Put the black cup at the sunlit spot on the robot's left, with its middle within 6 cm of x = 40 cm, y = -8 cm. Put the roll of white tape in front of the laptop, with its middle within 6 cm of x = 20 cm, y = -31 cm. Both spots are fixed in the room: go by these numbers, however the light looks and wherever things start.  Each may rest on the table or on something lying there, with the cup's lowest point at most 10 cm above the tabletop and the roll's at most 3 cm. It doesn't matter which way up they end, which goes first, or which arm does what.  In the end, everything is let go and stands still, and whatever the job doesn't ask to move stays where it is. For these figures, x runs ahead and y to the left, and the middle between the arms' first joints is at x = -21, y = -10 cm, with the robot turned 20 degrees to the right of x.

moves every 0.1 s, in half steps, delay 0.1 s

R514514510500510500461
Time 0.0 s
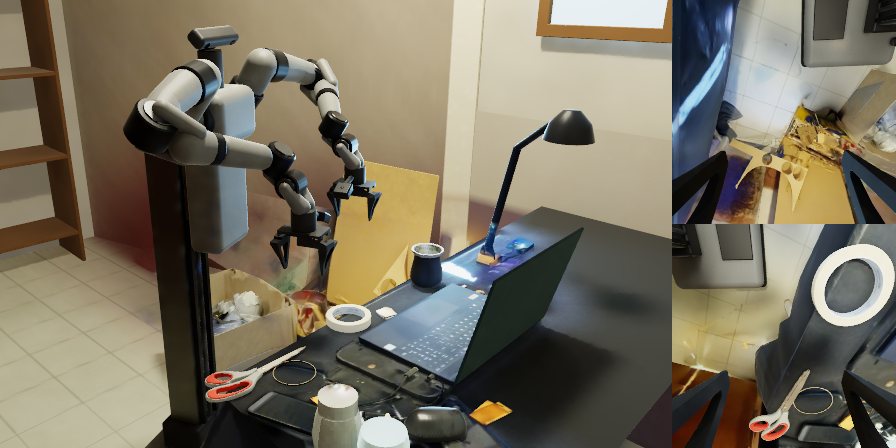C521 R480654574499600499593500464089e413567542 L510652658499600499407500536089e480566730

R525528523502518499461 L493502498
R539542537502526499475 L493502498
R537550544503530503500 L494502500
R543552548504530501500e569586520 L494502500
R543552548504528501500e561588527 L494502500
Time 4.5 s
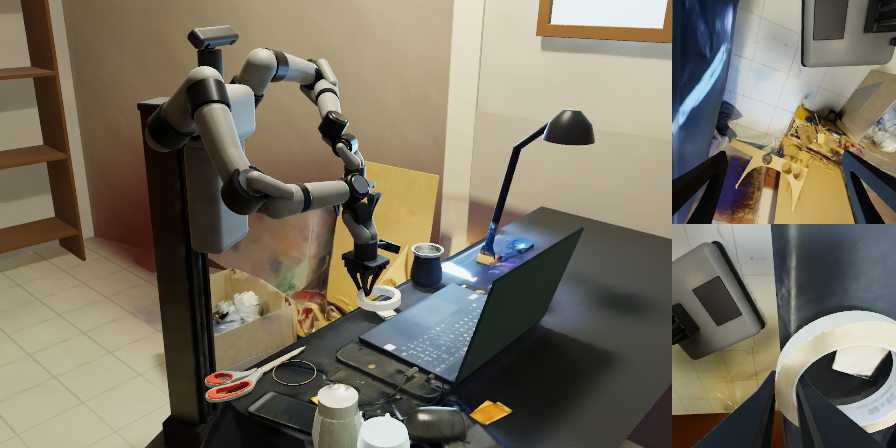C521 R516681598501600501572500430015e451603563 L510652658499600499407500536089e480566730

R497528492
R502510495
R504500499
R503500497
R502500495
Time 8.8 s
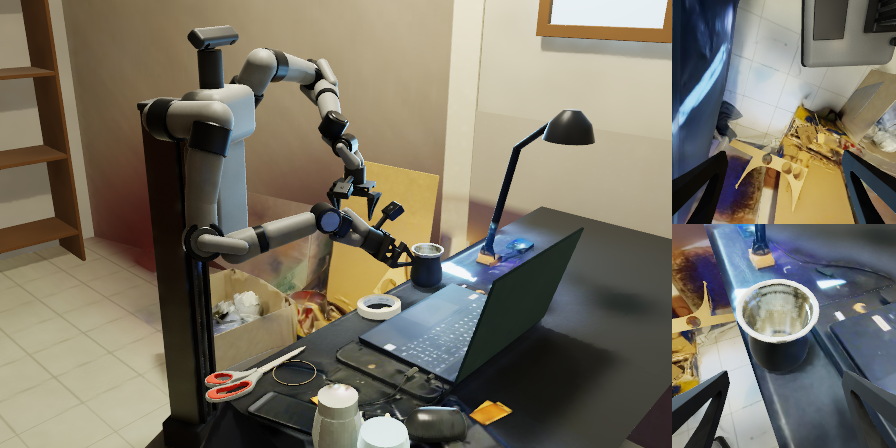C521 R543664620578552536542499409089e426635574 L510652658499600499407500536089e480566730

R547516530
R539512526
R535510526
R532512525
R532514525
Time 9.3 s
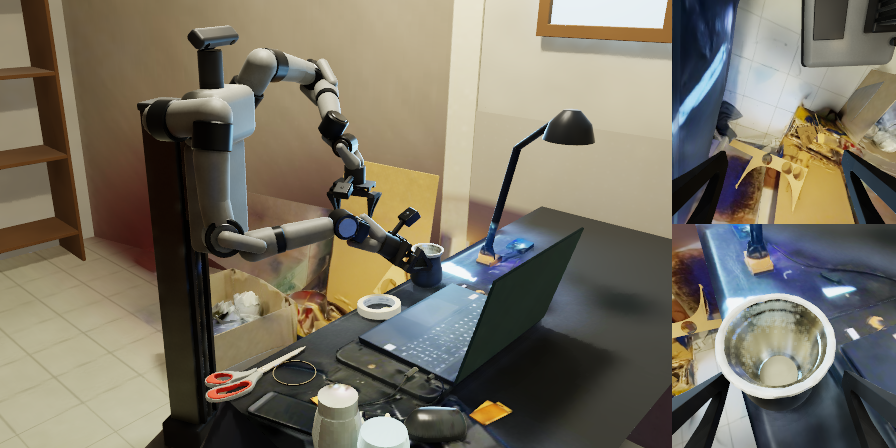C521 R554670625578551536542499409089e435635581 L510652658499600499407500536089e480566730

R532514525
R519504519504498499460
R508494512503498497460
R502492506501498497460
R501494504502498499460
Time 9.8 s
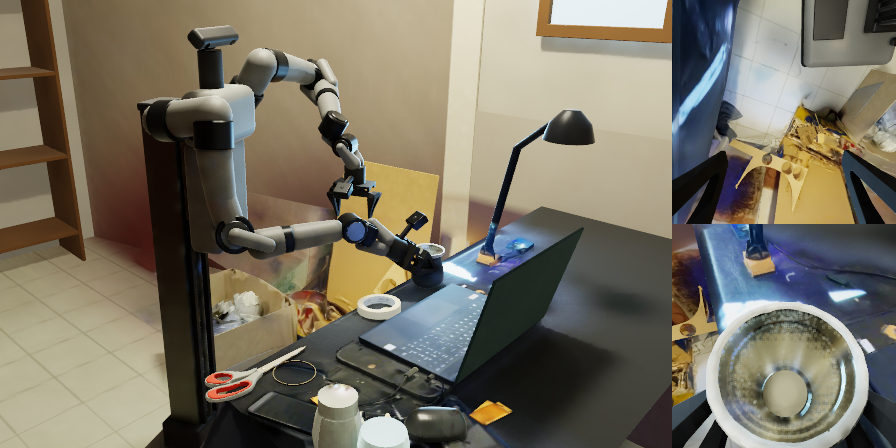C521 R558673628578551537542500409073e440635585 L510652658499600499407500536089e480566730

R501494504502498499460
R501496504502498499460
R501496504
R501494504
R503496501
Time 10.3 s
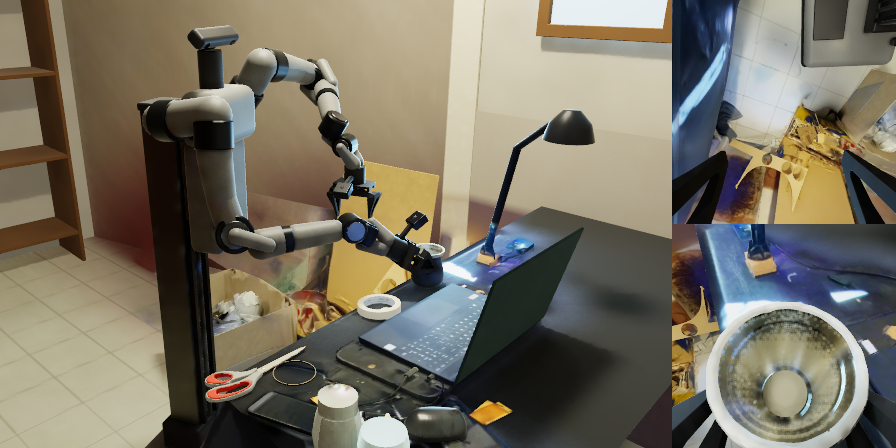C521 R558672628578551537543500410073e440635585 L510652658499600499407500536089e480566730

hold
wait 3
R501478504500502500490
R504458505500504500490
R527450522500508500490
R548452540499508498490
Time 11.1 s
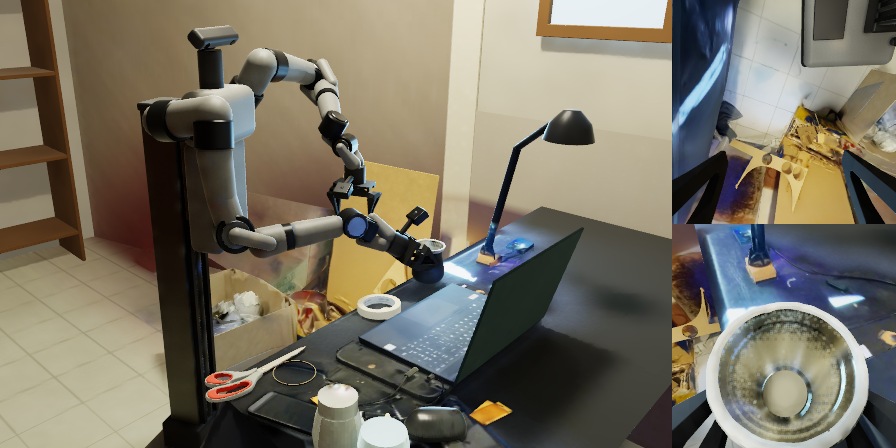C521 R559668629578551536542500409073e441634586 L510652658499600499407500536089e480566730

R561470557499506498490
R563490556498506501490
R560502555500508500490
R563496556501508497490
R546506534499506498490
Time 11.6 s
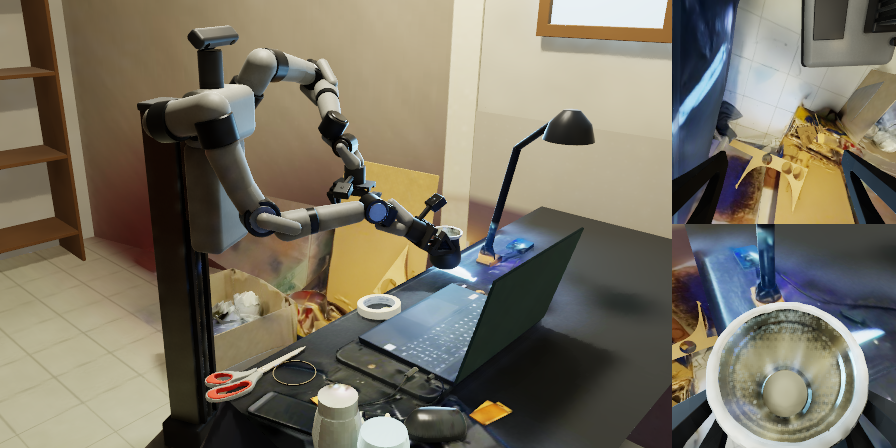C521 R573666643580551533538501407073e454629598 L510652658499600499407500536089e480566730

R528520518499506498490
R511526502
R500530494
R499520496
R501516497
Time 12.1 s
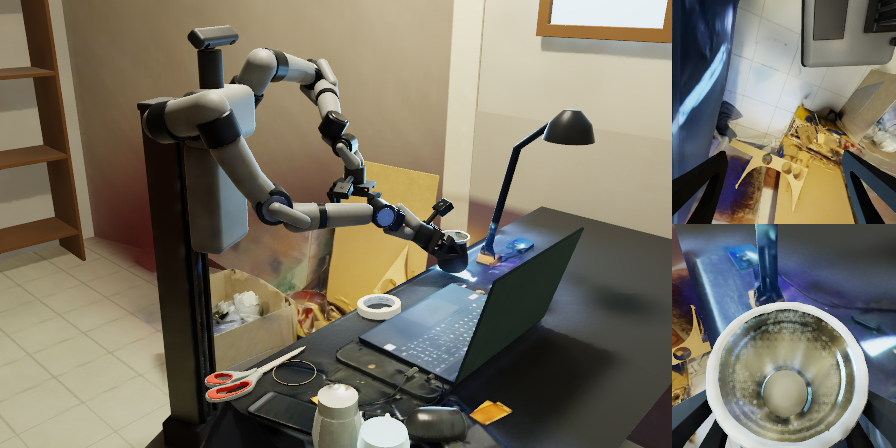C521 R578670647581550531535501406073e460624605 L510652658499600499407500536089e480566730

R501510497
R499506496
hold
R499504496
R499506496
R499506496
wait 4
R500500500500500500518
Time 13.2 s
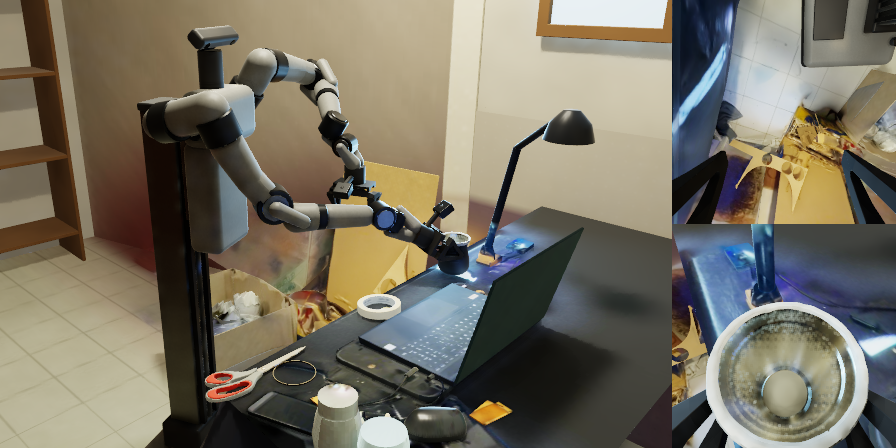C521 R578671646581550530535500406073e460624606 L510652658499600499407500536089e480566730

R500498500500500500519
R500498500500500500517
hold
R497504499
R497504499
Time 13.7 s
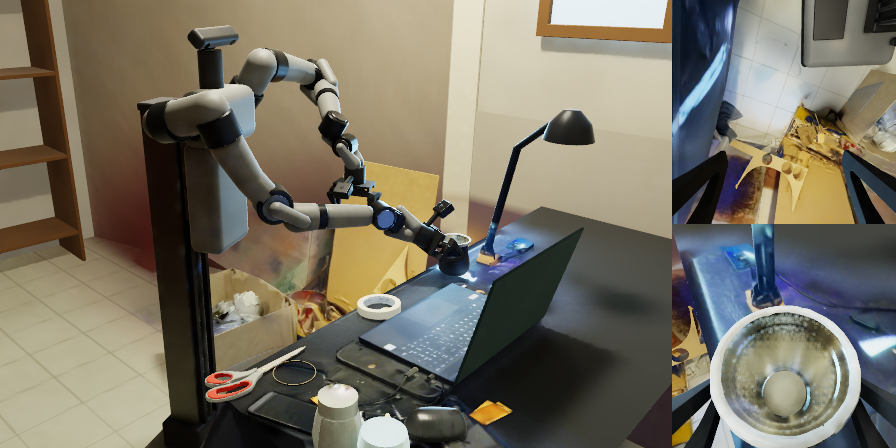C521 R578671646581550530535500406089e460624606 L510652658499600499407500536089e480566730

hold
R494502496
R488500490
R480502486
R472510487
R467510486
R466506487
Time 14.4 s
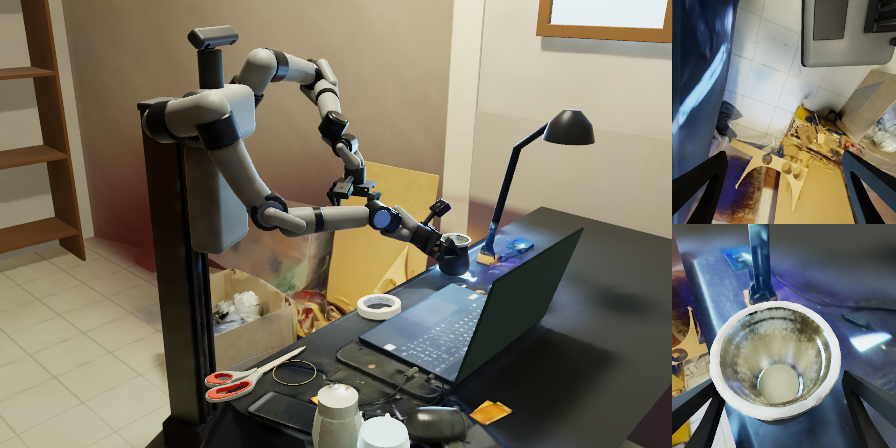C521 R575670644582549530534499406089e456628603 L510652658499600499407500536089e480566730

R459496485
R454490485
R466496487e464526489
R457488486e457528488
R441474483
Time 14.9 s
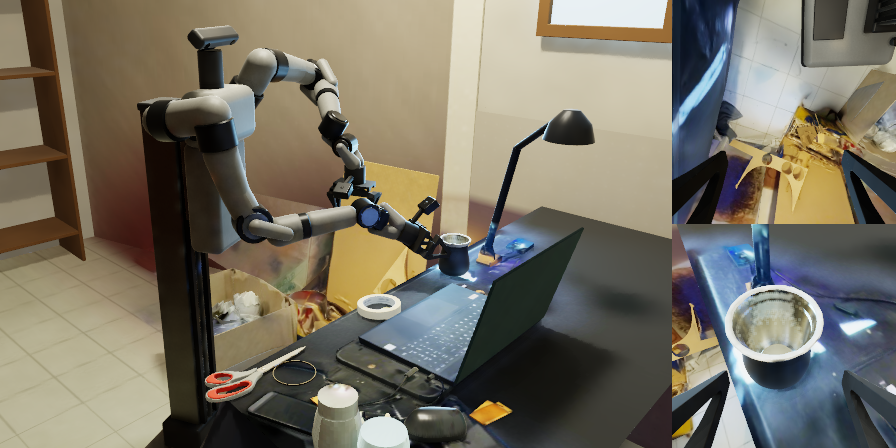C521 R567666640582549529534499406089e448633597 L510652658499600499407500536089e480566730

R460480484
R483502495
R491514503
R493510505
R493510505
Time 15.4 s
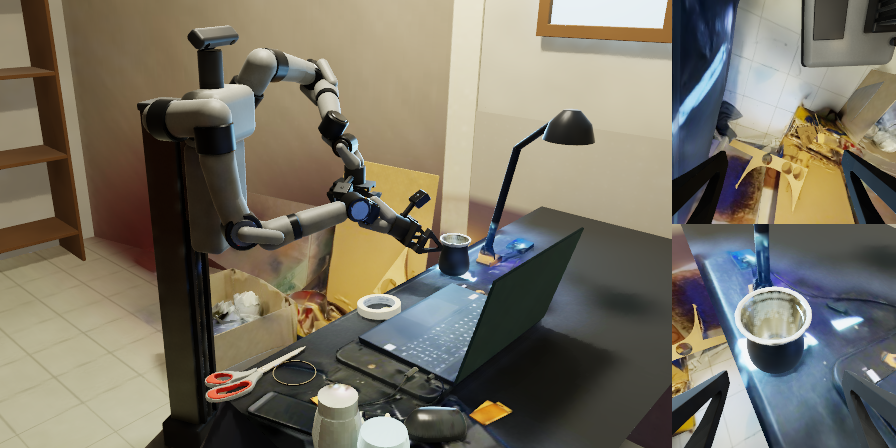C521 R562661637583548529534499406089e443636595 L510652658499600499407500536089e480566730

R493510505
R495508504
R496504501
hold
hold
